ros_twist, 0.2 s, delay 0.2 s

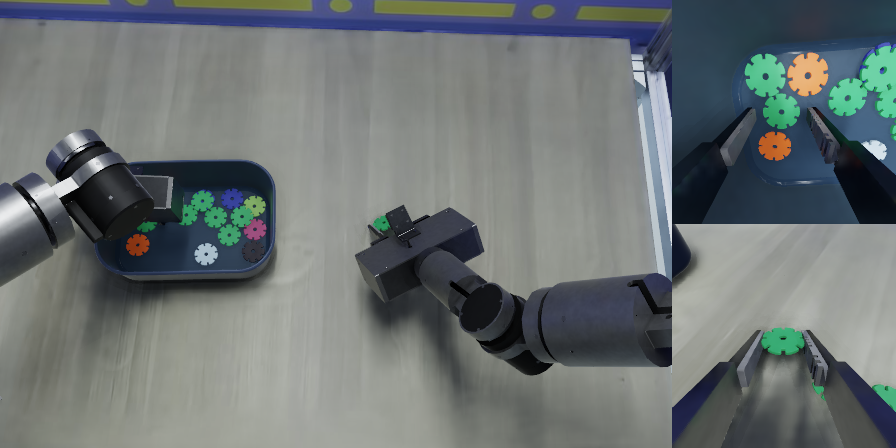R 489 -73 23, 62 34 -70, 50 -87 1, 31. L 488 274 20, 15 0 -99, -1 -100 0, 44. Camera 79 -16 1042, 37 1 -93, 3 -100 0

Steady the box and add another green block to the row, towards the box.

right_twist: {linear: {x: -0.002, y: 0.001, z: -0.002}, angular: {x: 0.00, y: -0.01, z: 0.01}}
right_gripper: {position: 0.054}
left_twist: {linear: {x: 0.005, y: 0.001, z: -0.004}, angular: {x: 0.00, y: 0.00, z: 0.00}}
left_gripper: {position: 0.044}
